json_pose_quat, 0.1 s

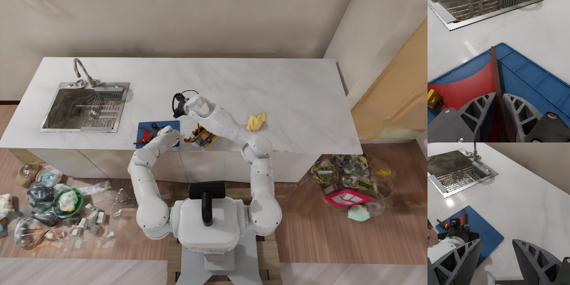R 597 159 340, 56 47 -68, 71 -70 10, 36. L 629 375 29, 50 59 -63, 75 -66 -3, 8. Camera -182 -29 1351, 48 1 -88, -2 -100 -2
{"right": {"position": [0.597, 0.159, 0.340], "rotation": [0.112, -0.838, -0.370, -0.385], "gripper": 0.036}, "left": {"position": [0.629, 0.375, 0.029], "rotation": [0.188, -0.825, -0.369, -0.385], "gripper": 0.008}}

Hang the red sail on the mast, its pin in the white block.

{"right": {"rotation": [0.111, -0.839, -0.369, -0.385]}, "left": {"position": [0.628, 0.355, 0.062], "rotation": [0.191, -0.826, -0.334, -0.411], "gripper": 0.000}}
